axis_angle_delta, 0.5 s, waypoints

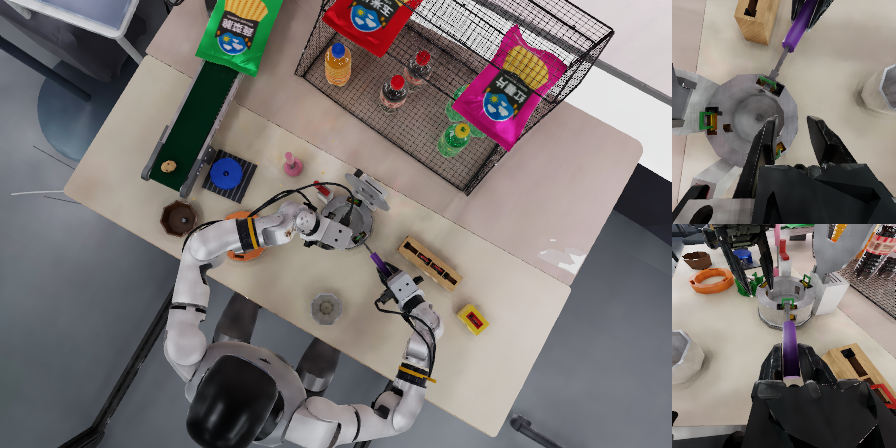R 325 -134 68, 36 78 -51, 91 -42 0, 16. L 332 -7 71, 4 -55 -83, -100 -7 0, 32. Camera 263 -42 1268, 8 4 -100, 47 -88 0

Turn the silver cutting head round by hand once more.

right position: -1.0 -2.1 0.2; rotation: -0.68 -0.74 0.05 0.2; gripper: 0.0
left position: 0.0 0.0 0.0; gripper: 3.3
